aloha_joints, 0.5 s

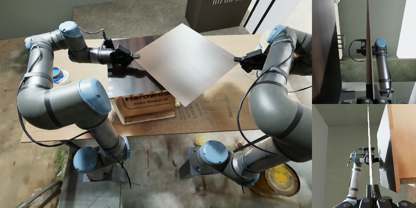R joints -125 -96 -87 -172 157 -86, 349 -410 457, 24 97 -5, -1 -5 -100, 3. L joints -72 -97 -92 -176 26 94, 415 43 432, -13 -99 5, 2 5 100, 3. Camera -162 -15 1014, 48 -3 -88, -6 -100 0
[-1.264, -1.701, -1.607, -3.064, 0.458, 1.644, 0.04, -2.181, -1.677, -1.516, -3.004, 2.749, -1.497, 0.04]

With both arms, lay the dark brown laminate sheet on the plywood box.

[-1.174, -1.642, -1.673, -3.052, 0.484, 1.643, 0.00, -2.090, -1.698, -1.496, -2.998, 2.775, -1.491, 0.01]
